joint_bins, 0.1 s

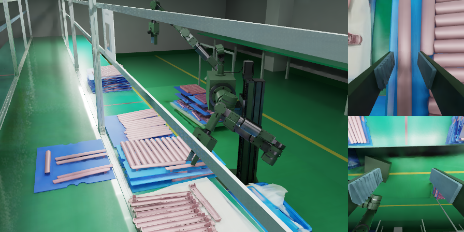R joints 46 80 -83 -3 163 132 -33, 555 -505 485, 0 0 -100, 35 -94 0, 86. L joints -17 -34 -16 -135 -89 93 -31, 280 710 83, 46 19 -86, 38 -92 0, 40. Torso joints 479. Base. Camera 327 2121 825, 3 -94 -34, -100 -3 0

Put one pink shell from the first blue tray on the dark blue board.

128 128 128 128 128 128 128 255 128 127 130 127 129 126 128 122 128 128 128 128
